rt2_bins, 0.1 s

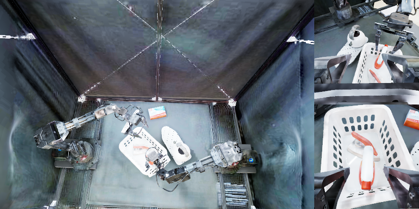R -37 25 138, 55 43 -71, 63 -78 2, 60. L 81 72 288, -38 -70 -60, -87 48 -1, 62. Camera -235 6 1261, 45 -1 -89, 3 -100 2

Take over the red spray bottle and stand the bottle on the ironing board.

0 129 129 126 128 128 128 0 128 128 128 128 128 128 0
